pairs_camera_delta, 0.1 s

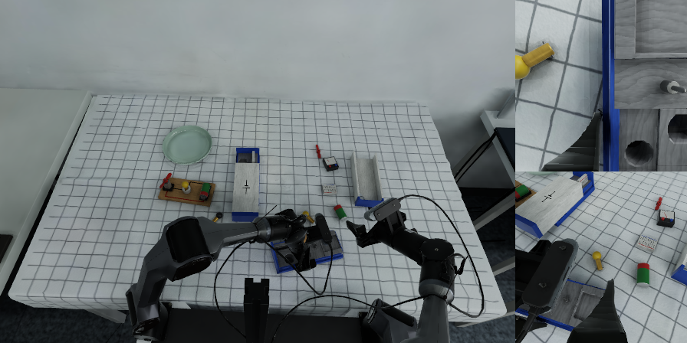R 276 124 831, -41 -23 88, 86 -42 29, 70. L 133 235 924, 25 49 84, 23 81 -54, 85. Camera 928, 1 -56 -83

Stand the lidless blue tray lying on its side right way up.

R: position x=+0 y=+0 z=+0 grip=+1 | L: position x=+0 y=+3 z=+4 rotation rx=-0.2 ry=-0.4 rz=+0.3 grip=-41
